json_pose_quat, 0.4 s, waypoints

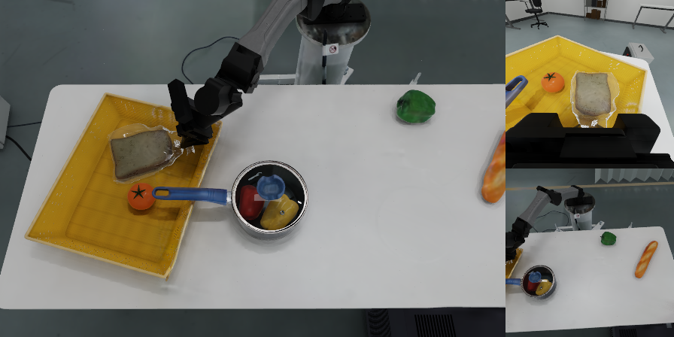R 462 -462 57, 16 -82 -55, -98 -21 3, 32. Camera 904 -319 853, -40 3 -91, 6 100 0
{"arm": {"position": [0.462, -0.462, 0.057], "rotation": [0.310, 0.691, -0.545, 0.361], "gripper": 0.032}}

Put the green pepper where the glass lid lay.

{"arm": {"position": [0.468, -0.441, 0.142], "rotation": [0.291, 0.671, -0.525, 0.435], "gripper": 0.074}}
